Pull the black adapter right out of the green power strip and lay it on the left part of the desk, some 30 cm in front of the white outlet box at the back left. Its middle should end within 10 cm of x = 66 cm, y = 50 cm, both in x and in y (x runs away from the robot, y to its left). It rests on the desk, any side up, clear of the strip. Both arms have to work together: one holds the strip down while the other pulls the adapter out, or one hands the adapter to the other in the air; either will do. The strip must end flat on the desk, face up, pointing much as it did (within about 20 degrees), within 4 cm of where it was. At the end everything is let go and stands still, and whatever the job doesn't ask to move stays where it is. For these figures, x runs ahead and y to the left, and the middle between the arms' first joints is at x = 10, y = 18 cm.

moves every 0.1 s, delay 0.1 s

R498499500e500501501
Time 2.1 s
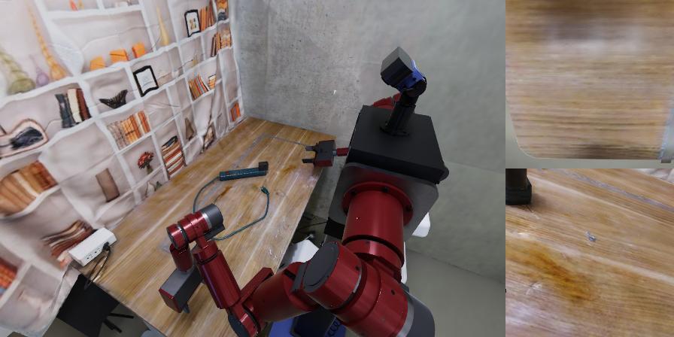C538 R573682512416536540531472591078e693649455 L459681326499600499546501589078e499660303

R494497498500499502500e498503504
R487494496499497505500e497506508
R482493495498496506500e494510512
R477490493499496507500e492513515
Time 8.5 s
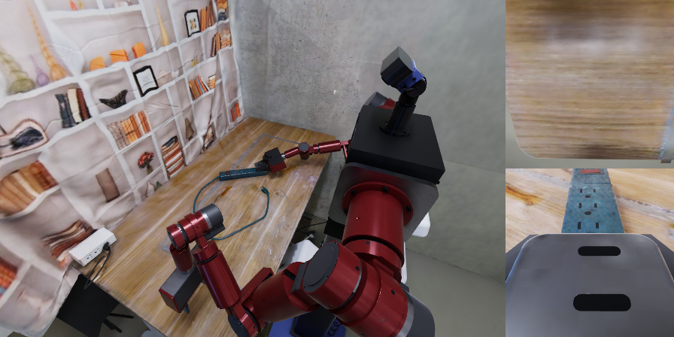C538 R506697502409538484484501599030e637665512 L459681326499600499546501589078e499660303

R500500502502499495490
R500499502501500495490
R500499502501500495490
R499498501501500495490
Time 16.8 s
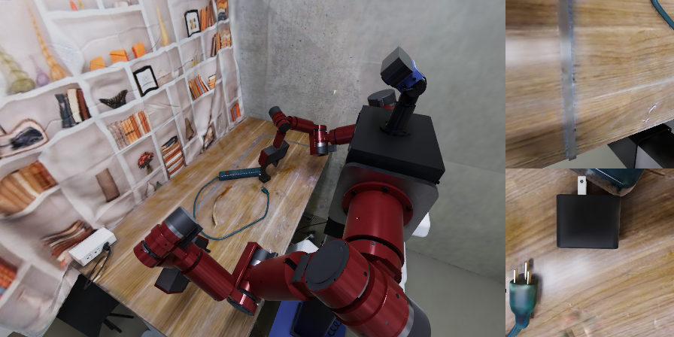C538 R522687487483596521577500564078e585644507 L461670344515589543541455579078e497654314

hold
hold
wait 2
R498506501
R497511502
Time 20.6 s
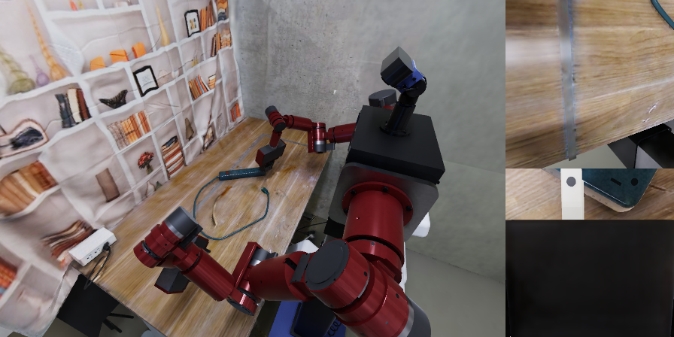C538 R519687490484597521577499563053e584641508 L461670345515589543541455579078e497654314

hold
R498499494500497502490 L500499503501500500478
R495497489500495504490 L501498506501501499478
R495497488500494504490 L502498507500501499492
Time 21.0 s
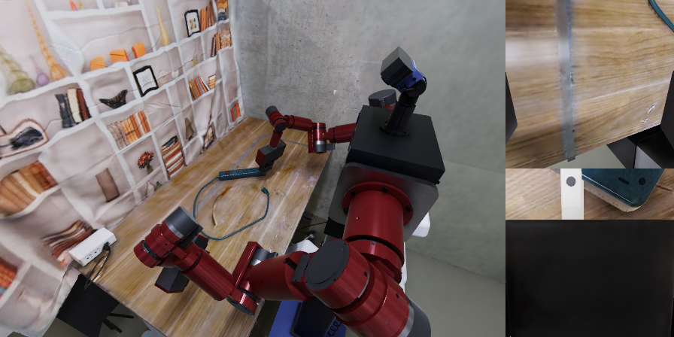C538 R517686487480596520575502566053e584641507 L461669346516589544541454579058e497654315

R495497487500493504490 L502497507
R497499492500496502490 L501498504
R497499493500496501490 L501499505501501499500
R495497489500495503490e500506494 L501498507501502499500e497499496
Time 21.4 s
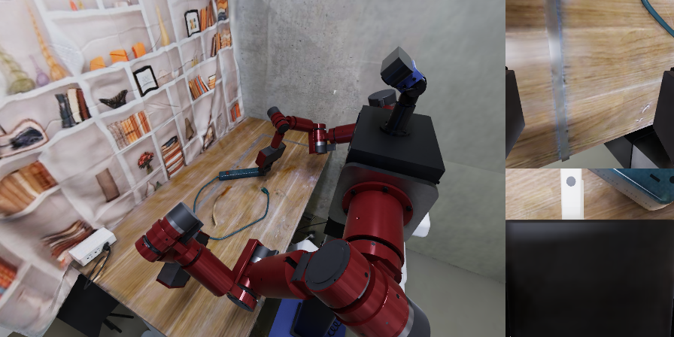C538 R516686483475595518570505572053e584642506 L461669348517588544541453578057e497653316

R495497487500494504490e501507493 L501497507e497499495
R495497485499494503490 L501498505500501499500
R495497489499495503490 L502499505501502499500
R495498489500495503490 L501498506
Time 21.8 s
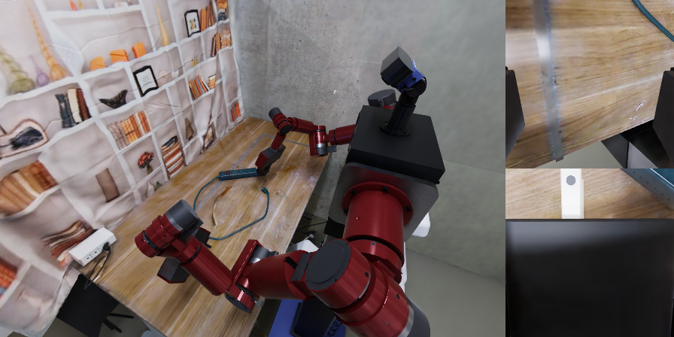C538 R513684479469594516564508576053e584643505 L462668351519588544542452577057e496652316

R496498488500495503490 L501498507501502499500
R495497487500495503490 L502498508
R495497488500495503490 L502497507501502499500
R495497487500495503490 L502497507501502498500e496498495
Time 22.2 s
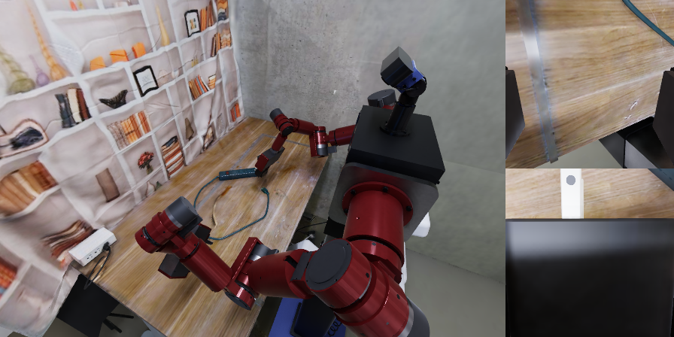C538 R511683473463592512557512581053e584644503 L463667354522587545544450575057e496651317

R496498489500495502490 L501498506e495499493
R495497489500495502490 L501499504501502499500
R495497488500496503490 L501498506
R495497487500496503490 L501498507501502499500
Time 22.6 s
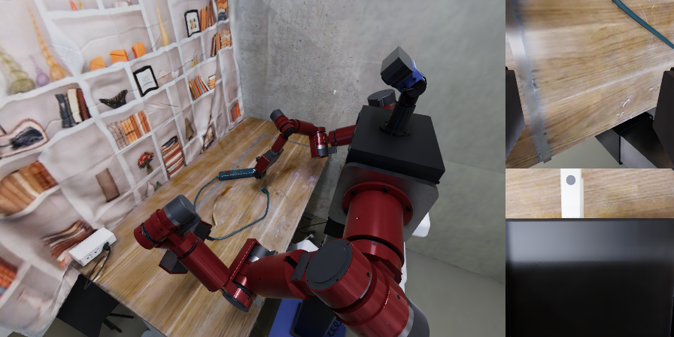C538 R509682469459591510552514584053e583644502 L463666356524585546545448573057e495651316

R495497487500495503490 L502498507501502498500
R495497487500495503490 L502497507501502499500
R495497488500495502490 L501497507501502499500e495498495
R495497488500496502490 L501498507501502499500e495498493
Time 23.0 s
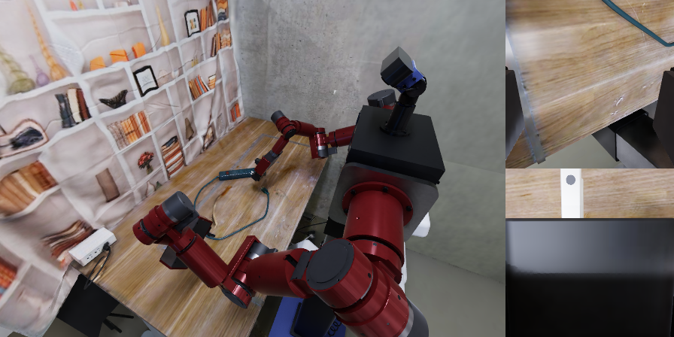C538 R507680463455589507545516588053e582644501 L464665360527584547546446571057e494649317

R495497488500496503490 L501499505500502499500
R495497488500496503490 L502498506501502498500
R495497488500496502490 L501497507501502498500
R495497487500495502490 L501497507501502499500
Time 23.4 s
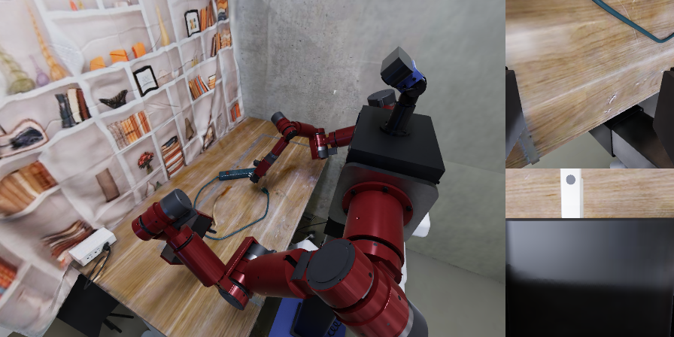C538 R504679457451587504538518591053e581644499 L465664363531583547546444569057e492648316

R495497487500496502490 L502497507502502499500
R495497487500496503490 L502498507501503499500
R495497487500495503490 L501498507501503499500e495497497
R496498489500496502490 L501498506e496498496
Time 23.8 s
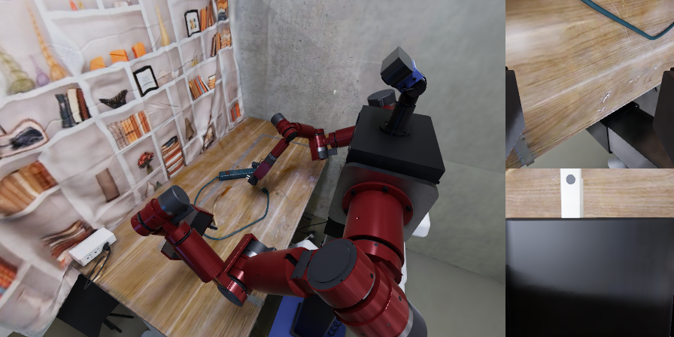C538 R502678452447585501532520593053e580644497 L465663366534581547548442566057e492647317

R495497489500497502490 L501499504500501499500
R495497488500496502490 L502498507501502498500
R495497487500495502490 L501497507502503498500
R495497488500496502490 L501497507501503499500
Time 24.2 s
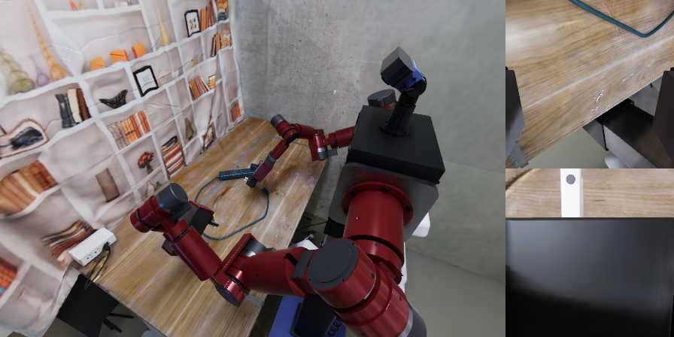C538 R499676447444583497525521594053e579644495 L466662369538579548548439563057e490645317

R495497488500496503490 L501497507501502499500
R495497487500496503490 L502497507501502499500
R495497487500496502490 L502498507501502498500
R495497487500496502490 L502498507502502498500
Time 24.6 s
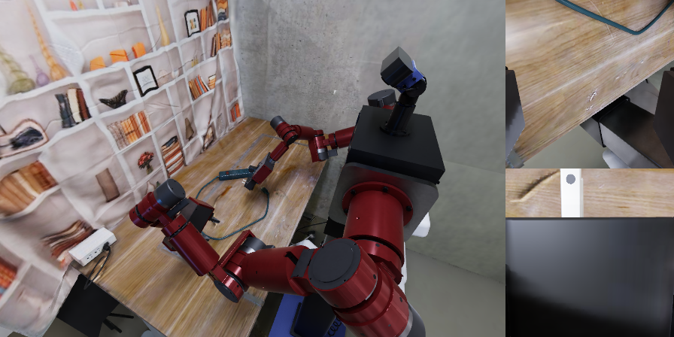C538 R497675442442581494520522595053e579643493 L467661371540578547549438561057e489643319

R495497488500496503490 L501498507501502499500
R495497487500495503490 L501497507501503499500
R495497487500496502490 L502497507501503499500
R495497488500496502490 L502498507501502499500
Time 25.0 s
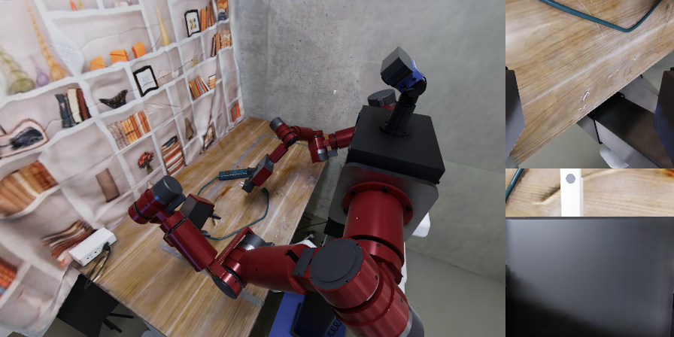C538 R495674436439578489513523597053e578643491 L467660375544576547550435558057e489641320

R495496487500495503490 L502497507502502499500
R495497487500496503490 L502497507501502498500
R495497487500496502490 L501498507501502498500
R496497490500496502490 L501498506
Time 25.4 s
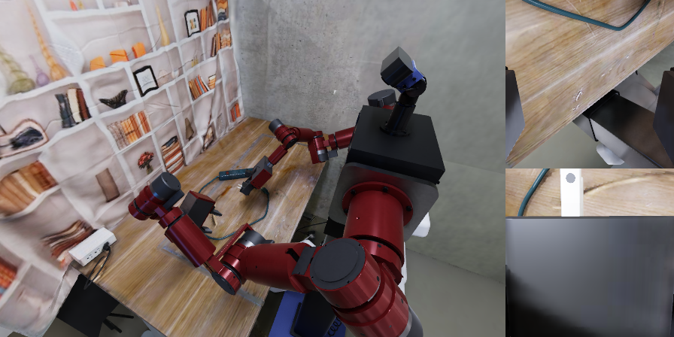C538 R493672431437576485506524597053e577643489 L468659378547574547550433556057e488639321

R496497490500496502490 L502498506501502499500
R495498488500496502490 L502497507501503499500
R495497487500496503490 L501497507501503499500
R495497487500495503490 L501497507
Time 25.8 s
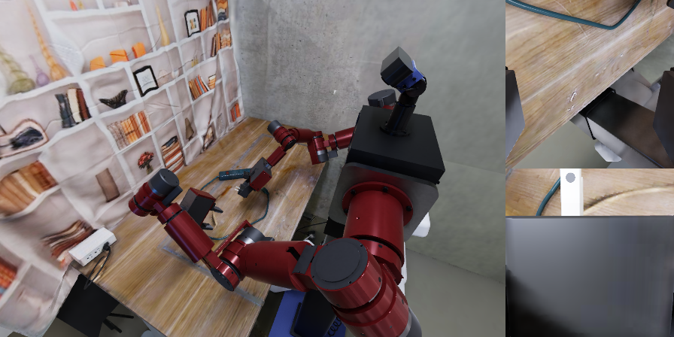C538 R490671425435573481499524597053e576642487 L469658381550573547550431552057e487637323

R495497487500495503490 L501497506501502499500
R495497488500496503490e500503492 L502498507502502498500
R496497488500496502490e500503491 L502498507501502499500
R496498487499496502490 L502498506501502499500
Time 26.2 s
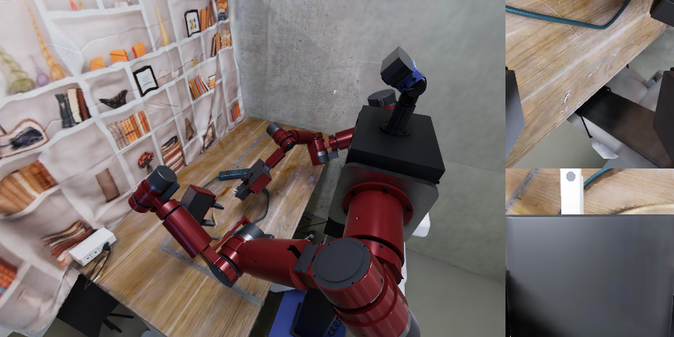C538 R488670420433571476491524597053e576642485 L470657384553571547550430550057e486634324

R495497487500495503490 L501497507
R496497488500495503490 L501497507501502499500
R495497488500495503490 L502497507501503499500
R495497487500495503490 L502497507501502499500
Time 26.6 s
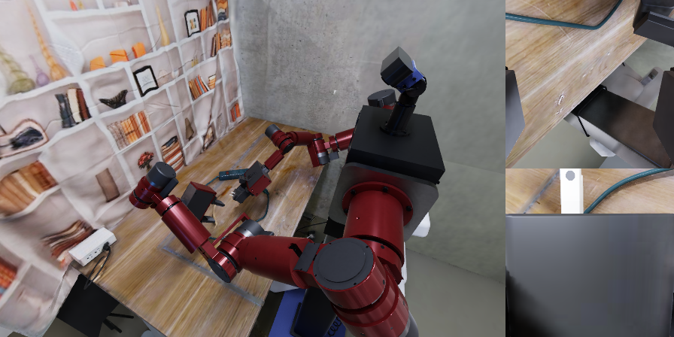C538 R486668415432568472484524596053e575642483 L470656386555569546550428548057e486632325

R496497489500496503490 L501498506
R496498490500495502490 L501498505501501499500
R496498490500495502490 L501498505
R496497490500496503490e502505492 L501498506500502499500
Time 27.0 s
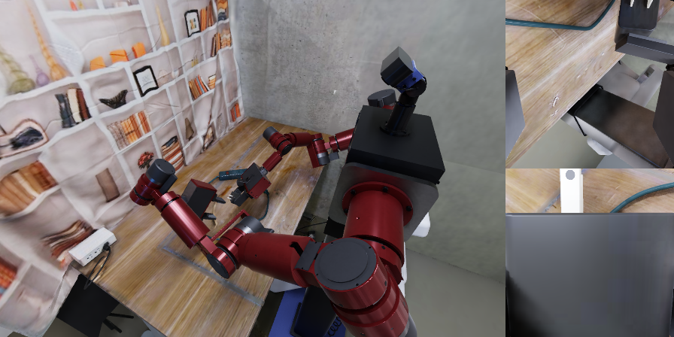C538 R484667410432565466476523594053e575642481 L471656389557568546550427546057e485630326

R497498491500496503490e503506491 L501498505
R498499491499496502490 L501498504
R498499493500497502490 L501499504501501500500
R498498494500498501490 L501499504
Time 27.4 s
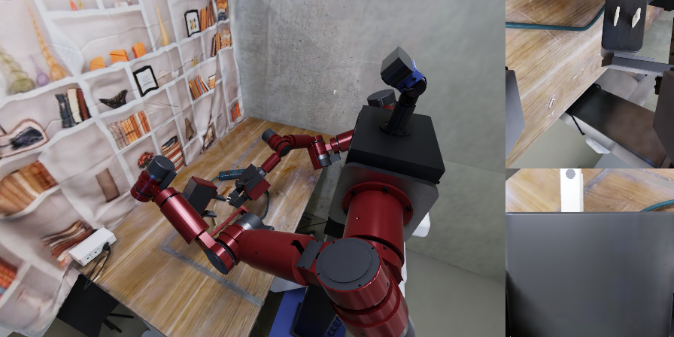C538 R482666407431562462470523593053e575643479 L471655391559567545550426545057e485627328

R499499495500498501490 L501499502
R498499496500498502490 L501499502
R498499496500498501490 L500499502500501499500
R499499495500498501490 L500499502
